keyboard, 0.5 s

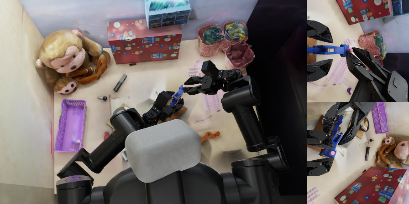R 127 1071 481, -69 69 22, 31 1 95, 23. L 92 1104 445, 56 51 66, 76 1 -65, 43. Camera 1266, -2 93 35, 100 2 0

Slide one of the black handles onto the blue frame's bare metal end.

L> a19 r16 s22
